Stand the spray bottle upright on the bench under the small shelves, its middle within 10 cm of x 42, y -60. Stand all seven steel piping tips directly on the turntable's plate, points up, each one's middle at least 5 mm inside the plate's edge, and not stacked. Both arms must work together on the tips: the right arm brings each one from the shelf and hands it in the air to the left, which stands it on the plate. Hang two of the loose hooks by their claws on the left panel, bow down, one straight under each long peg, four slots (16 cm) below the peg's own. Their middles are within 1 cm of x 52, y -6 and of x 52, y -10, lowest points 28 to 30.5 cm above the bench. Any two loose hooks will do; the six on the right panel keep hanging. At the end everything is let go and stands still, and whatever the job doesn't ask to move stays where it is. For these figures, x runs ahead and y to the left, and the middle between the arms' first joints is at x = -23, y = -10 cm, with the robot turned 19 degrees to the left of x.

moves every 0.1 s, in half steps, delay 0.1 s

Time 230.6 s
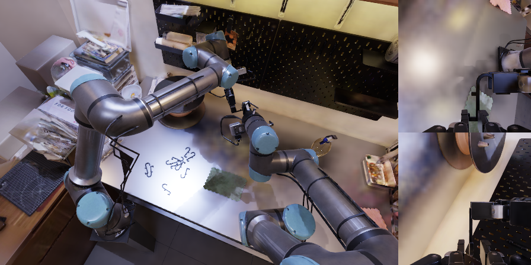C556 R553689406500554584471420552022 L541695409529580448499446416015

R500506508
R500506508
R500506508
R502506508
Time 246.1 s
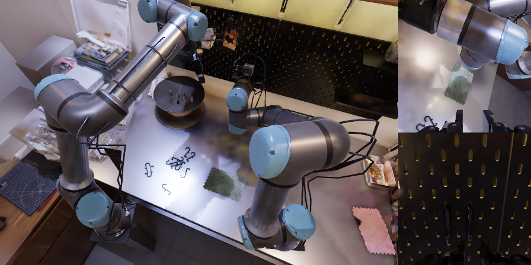C556 R565683459535534587593500462022 L506656413529580448499446416027

R500494498
hold
hold
hold
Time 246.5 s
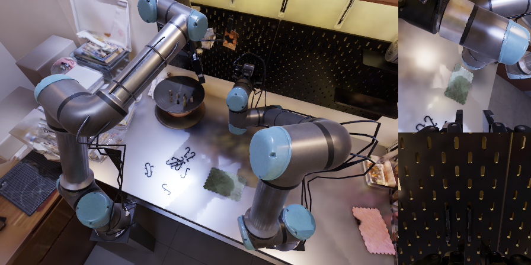C556 R565682458535534587593500462022 L506656413529580448499446416027

hold
hold
hold
hold
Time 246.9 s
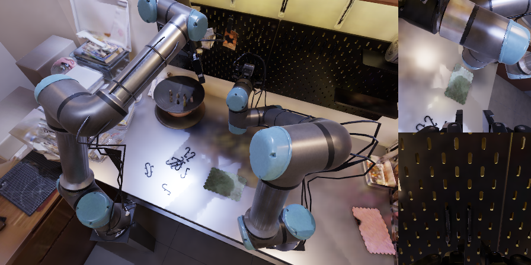C556 R565682458535534587593500462022 L506656413529580448499446416027

hold
hold
hold
hold
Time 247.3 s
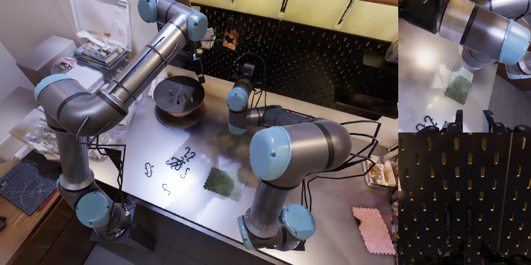C556 R565681458535534587593500462022 L506656413529580448499446416027

hold
hold
hold
hold
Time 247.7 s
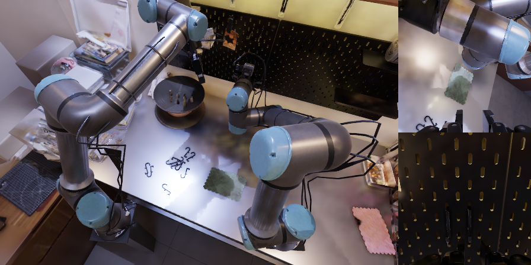C556 R565681458535534587593500462022 L506656413529580448499446416027

done
